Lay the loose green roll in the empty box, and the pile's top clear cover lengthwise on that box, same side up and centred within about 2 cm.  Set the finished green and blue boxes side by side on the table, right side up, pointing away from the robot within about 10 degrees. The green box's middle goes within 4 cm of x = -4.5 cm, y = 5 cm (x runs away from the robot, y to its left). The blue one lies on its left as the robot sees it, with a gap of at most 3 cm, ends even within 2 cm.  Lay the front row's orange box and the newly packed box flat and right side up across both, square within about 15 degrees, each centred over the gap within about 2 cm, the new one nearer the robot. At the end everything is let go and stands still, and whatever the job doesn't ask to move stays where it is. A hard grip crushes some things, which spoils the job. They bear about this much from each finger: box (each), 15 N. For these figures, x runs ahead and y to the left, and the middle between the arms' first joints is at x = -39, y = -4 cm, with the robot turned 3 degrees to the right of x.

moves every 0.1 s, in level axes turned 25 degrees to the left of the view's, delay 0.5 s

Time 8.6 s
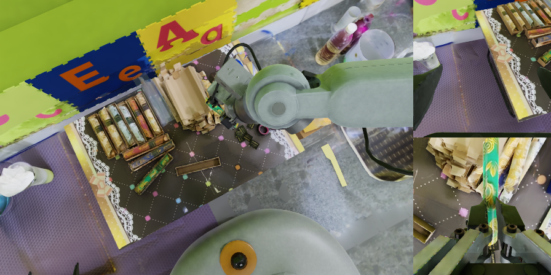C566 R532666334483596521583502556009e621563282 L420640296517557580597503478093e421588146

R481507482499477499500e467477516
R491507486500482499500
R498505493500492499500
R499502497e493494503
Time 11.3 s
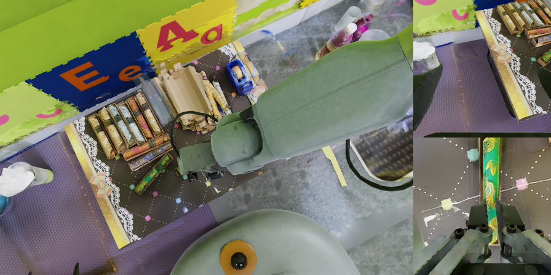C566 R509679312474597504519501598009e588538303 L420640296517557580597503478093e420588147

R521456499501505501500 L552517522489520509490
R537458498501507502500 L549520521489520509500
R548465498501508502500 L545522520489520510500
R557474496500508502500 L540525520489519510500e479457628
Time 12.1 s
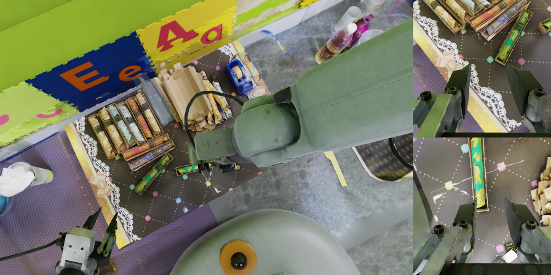C566 R519661313473596509527499596028e599522294 L454651311534578553578508438036e374578199

R560485497500509502500 L520558529484527524500e545433660
R560485499501509502500 L502564531486528527500e553431649
R560487499501509502500 L480559531490524528500e552431623
R559487499501509502500 L466550531494518525500e547439590
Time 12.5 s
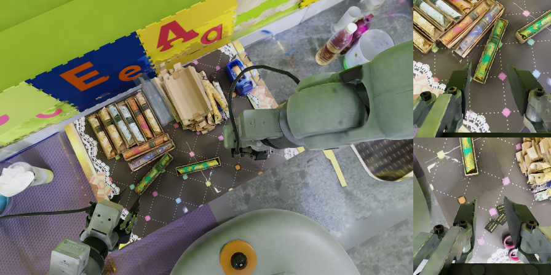C566 R540653313472595513536498593028e615514277 L471655314542581541568502427036e372574229

R550490501501508502500 L466528526498509516500e531456549
R541491502501506501500 L481509513500501506500
R522495501500503501500 L496501501
R508499501 Le502495503
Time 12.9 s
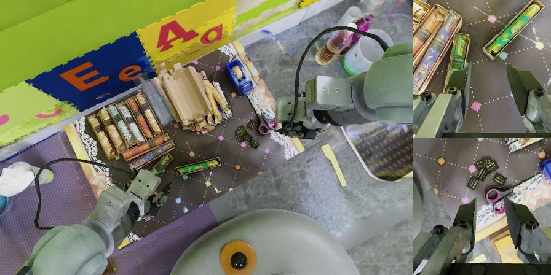C566 R561647313472595516545498589028e629512257 L486667315543588520550495414036e379570256

Le502495503
hold
hold
hold
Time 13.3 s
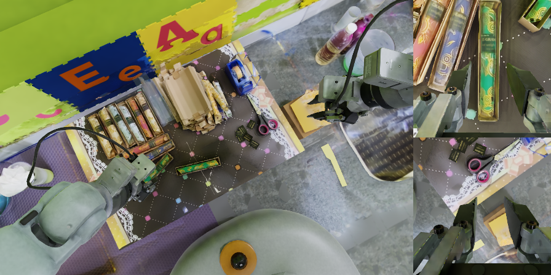C566 R579644313472594519553499585028e635511241 L478677322528595513540500408036e389555276

hold
hold
hold
hold
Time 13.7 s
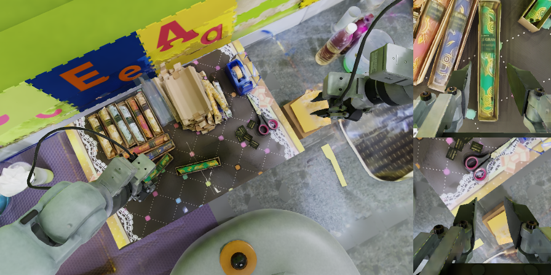C566 R580643313471594520554499584028e635511240 L478677322528595513540500408036e390555277

L500505499500500500495
L500509499500500500495
L500512499500500500495e509494510
L499513500500500500495e512491513
L497508501500501501495
L496503501500500501495
L499500501500500500495
L500500501500500500495
L499500501500500500495
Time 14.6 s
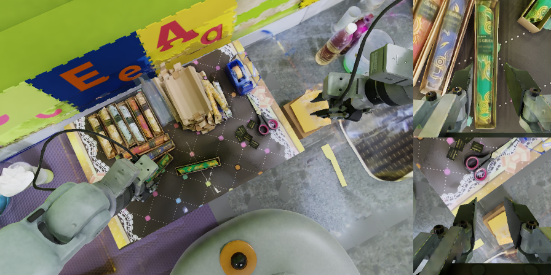C566 R580643313471594519554499584028e635511240 L479680321529595513540500408031e392554279

L499500501500500500495
L500500501500500500495
L500500501500500500495
L500494500500500500495
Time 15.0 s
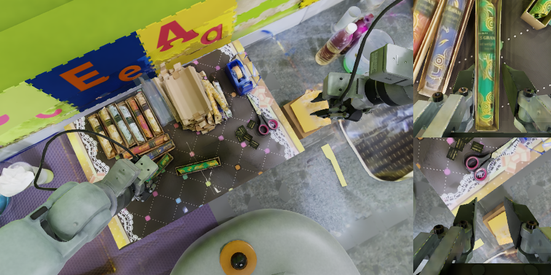C566 R580643313471594519554499584028e635511240 L478682322528595512540500408025e393553281

L499489500500500500495
L500482500500500500508
L501479499e504474502
L502486499e506478504
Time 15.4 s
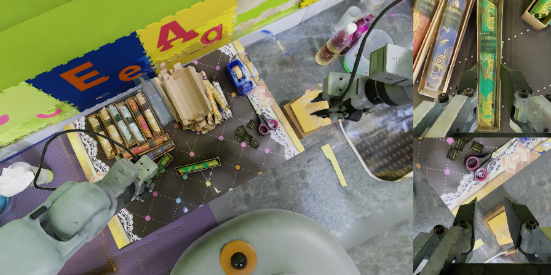C566 R580643313471594519554499584028e635511240 L478682322529595512540500408021e393552280

L500495499
L499501497
hold
hold
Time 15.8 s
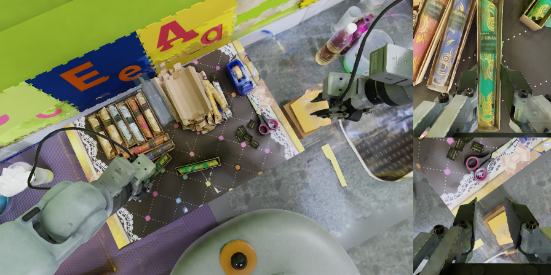C566 R580643313471594519554499584028e635511240 L478676322529595512541500409021e393549280

hold
hold
hold
hold
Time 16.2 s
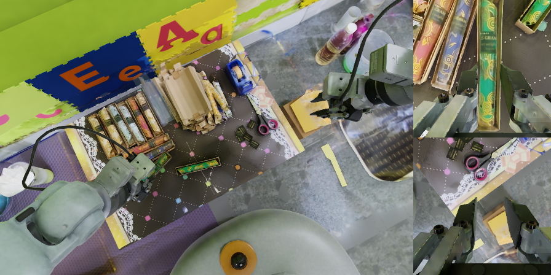C566 R580643313471594519554499584028e635511240 L478674322528595512540500408021e393546280

L500499496500491500500
L500497493500481500500
L501498482499471500500
L502499478499465500500e494514495
L504500473499464499500e499516499
L503501475500464499500
L503504474499463499500
L503505475499463499500
L504506481499470499500e510535505
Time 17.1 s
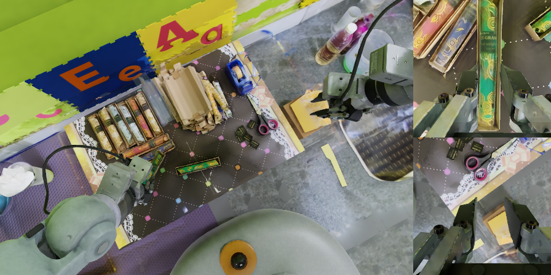C566 R580643313471594519554499584028e635511240 L476674320521595522569501427021e390550277

L504508485499476499500e509532503
L503510492499483499500
L503512494499490500500
L500513499500495500500
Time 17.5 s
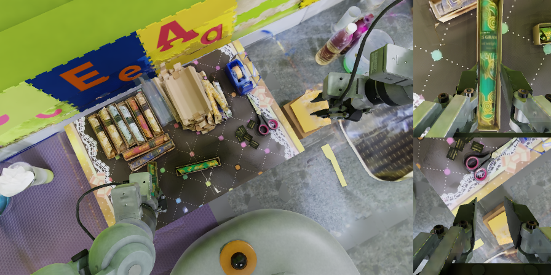C566 R580643313471594519554499584028e635511240 L475674311507595531597501475021e391559278

L501513499
L500508501
L501504500
hold
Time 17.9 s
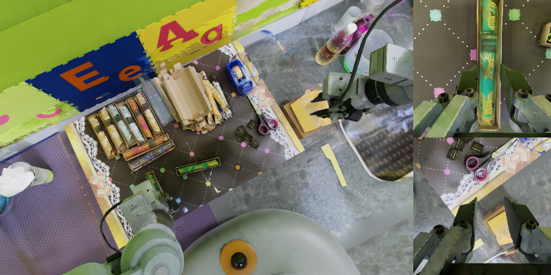C566 R580643313471594519554499584028e635511240 L476678306497595531600501508021e395569280

hold
hold
hold
hold
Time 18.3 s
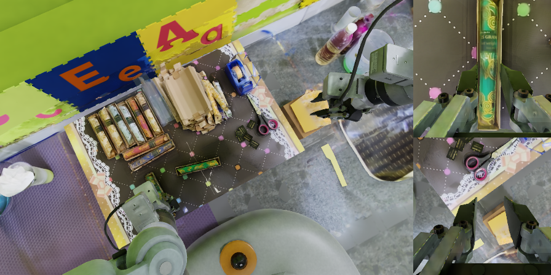C566 R580643313471594519554499584028e635511240 L476681305497595531600500509021e396572280

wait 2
L500499500500501500514
L500499500500501500511
L499490500500503500508
L500480500500505500500
L499480508500517500500
L499484514500528500500
L494490523501534501500
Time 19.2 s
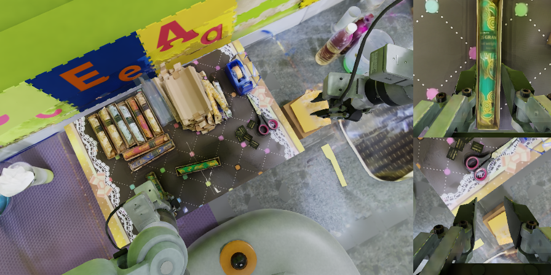C566 R580643313471594519554499584028e635511240 L476681305497595531600500509027e396571280

L494494527500538501500
L490497530500539501500e487479487
L488498532501539501500e493481493
L488501532501538501500
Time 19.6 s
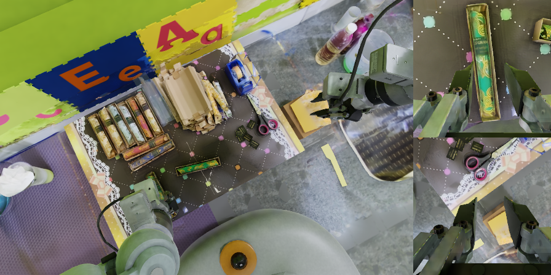C566 R580643313471594519554499584028e635511240 L477675307503595530599500490031e393566279

L488501533501538502500
L488503530500536502500
L489503530500534501500e528475527
L490506524501526501500e526482523
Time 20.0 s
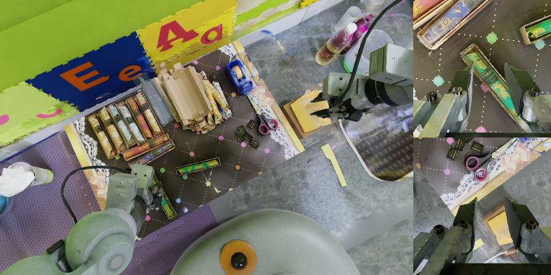C566 R580643313471594519554499584028e635511240 L477673317521595524577499437031e388555275

L490507518501518502500
L494506507500509502500
L497502505
L498500502
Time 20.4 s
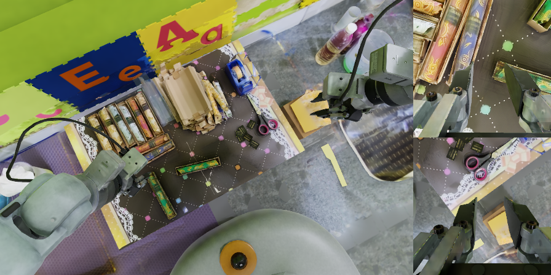C566 R580643313471594519554499584028e635511240 L476674327531595509531499405031e392547279

hold
hold
hold
L500503500
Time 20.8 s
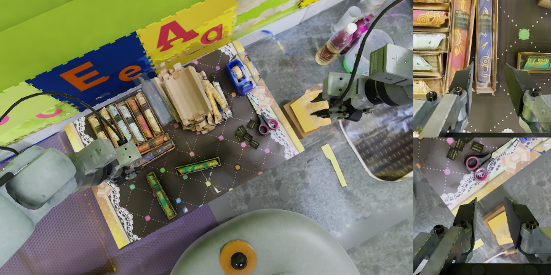C566 R580643313471594519554499584028e635511240 L474676333531595503509500400031e400543286

L500507500
L500509499
L499509499
L500505500
L500502500
hold
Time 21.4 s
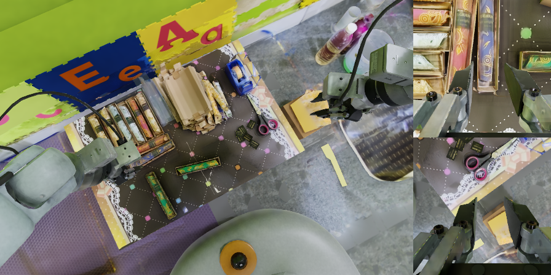C566 R580643313471594519554499584028e635511240 L473676333531595503509500400031e400544286

hold
L500506500500500500495
L500511500500500500495
L500509499500500500495
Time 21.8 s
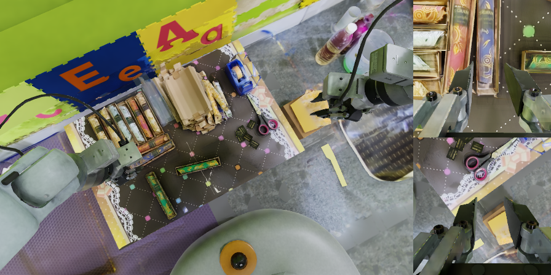C566 R580643313471594519554499584028e635511240 L473679333530595503509500400031e401545287

L499503500500500500495
L500500500500500500495
L500500500500500500495
L500500500500500500495
L500500500500500500495
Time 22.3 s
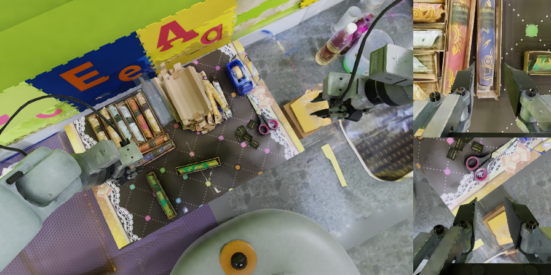C566 R580643313471594519554499584028e635511240 L473681333531595503509500400028e401546287

L500495500500500500495
L500489500500500500495
L500482500500500500495
L500478500500500500508
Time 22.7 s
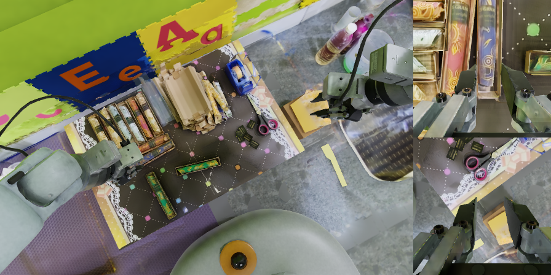C566 R580643313471594519554499584028e635511240 L473681333531595503509500400022e401546287

L501485500
L501494499
hold
hold
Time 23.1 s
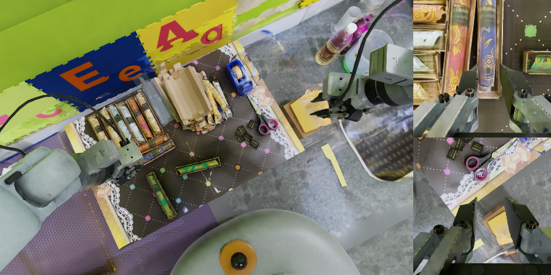C566 R580643313471594519554499584028e635511240 L473678333530595503509501400021e401545287

hold
hold
L499499494500491500500
L498497488500482500500
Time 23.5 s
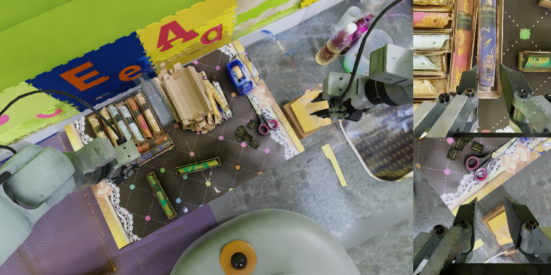C566 R580643313471594519554499584028e635511240 L473674333530595503508501400021e399543285

L499497476499473499500
L500499468499468499500
L500500463499466499500
L502499463499465498500e483515480
L502499464500465498500e490512487
L500500464500465500500
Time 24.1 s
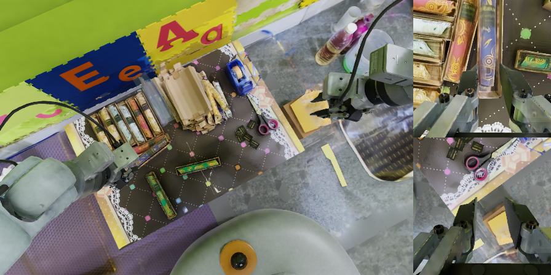C566 R580643313471594519554499584028e635511240 L471674331529595510528502404021e395544281

L500501463499464499500
L501501465499465499500
L499503468499468499500
L501503472499471499500e504532500
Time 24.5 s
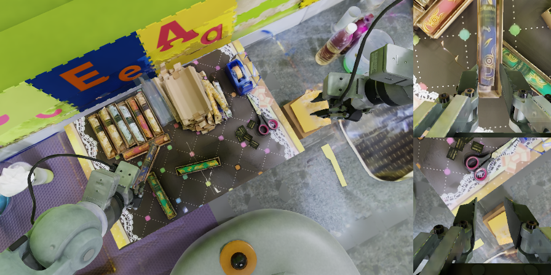C566 R580643313471594519554499584028e635511240 L469674319521595523573501431021e385551271

L501504478499477499500e504529499
L503505483500483499500
L501509487500492500500
L501514486
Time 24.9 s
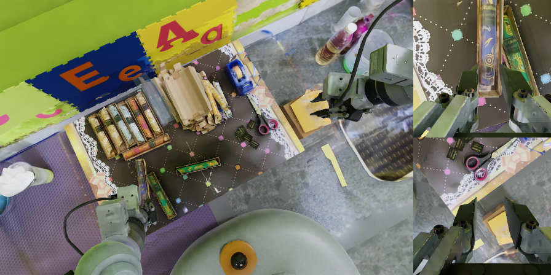C566 R580643313471594519554499584028e635511240 L467674307506595531598501478021e384559269

L499514492
L500513497
L500507501
L500503501
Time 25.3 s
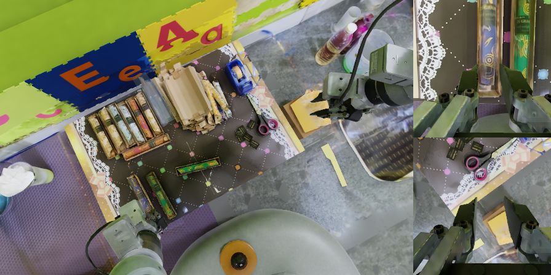C566 R580643313471594519554499584028e635511240 L466676298497595531600501508021e386568270

hold
hold
L501500501501500500516
L501499501500500500516
